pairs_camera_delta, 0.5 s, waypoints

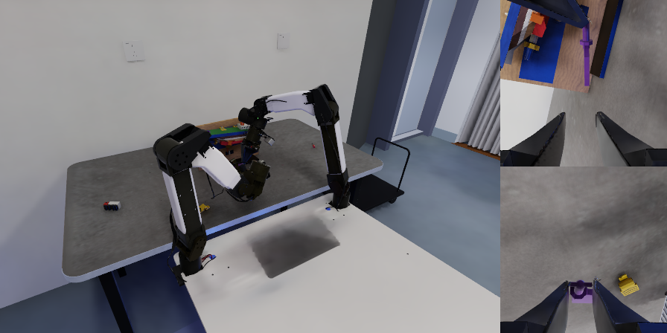R -26 -23 1137, -36 92 15, 26 25 -93, 15. L -53 30 1042, -33 -22 92, 37 86 34, 22. Camera 666, 0 -87 -49

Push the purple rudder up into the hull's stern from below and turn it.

R: position x=-15 y=+8 z=-25 rotation rx=-1.7 ry=-3.7 rz=-0.3 grip=-15 | L: position x=+0 y=+0 z=+0 rotation rx=+0.0 ry=+0.0 rz=+0.0 grip=-1
